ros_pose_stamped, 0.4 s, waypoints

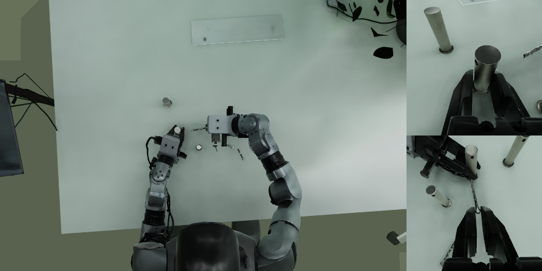R 315 -7 59, 2 72 -70, 100 -5 -2, 7. L 314 86 20, 84 -33 -43, -36 -93 1, 19. Camera 235 13 1113, 5 0 -100, -3 -100 0
right_pose: {position: {x: 0.3149, y: -0.0070, z: 0.0585}, orientation: {x: -0.669, y: -0.633, z: -0.277, w: 0.274}}
right_gripper: {position: 0.0067}
left_pose: {position: {x: 0.3139, y: 0.0861, z: 0.0202}, orientation: {x: 0.832, y: -0.154, z: 0.523, w: 0.101}}
left_gripper: {position: 0.0191}

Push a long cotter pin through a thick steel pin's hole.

right_pose: {position: {x: 0.3173, y: 0.0035, z: 0.0657}, orientation: {x: -0.662, y: -0.637, z: -0.282, w: 0.276}}
right_gripper: {position: 0.0000}
left_pose: {position: {x: 0.3146, y: 0.0856, z: 0.0202}, orientation: {x: 0.831, y: -0.156, z: 0.524, w: 0.100}}
left_gripper: {position: 0.0000}
